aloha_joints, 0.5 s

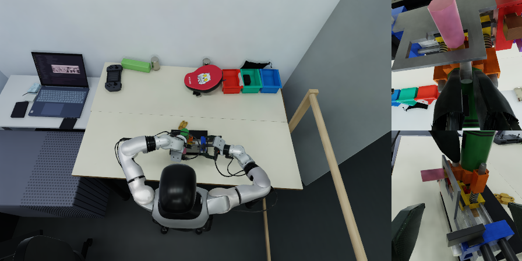R joints -40 -76 60 -3 64 -15 43, 292 -87 153, 29 92 -28, 96 -27 10, 81. L joints -100 45 -85 -12 25 -23 -69, 306 13 161, 48 -12 -87, 23 97 0, 11. Camera -155 -40 1126, 48 0 -88, 3 -100 2
[-1.746, 0.791, -1.492, -0.213, 0.436, -0.395, -1.197, 0.13, -0.701, -1.327, 1.042, -0.050, 1.115, -0.257, 0.746, 0.99]

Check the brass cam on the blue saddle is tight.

[-1.747, 0.791, -1.493, -0.208, 0.436, -0.403, -1.193, 0.31, -0.701, -1.327, 1.042, -0.050, 1.115, -0.257, 0.746, 1.00]
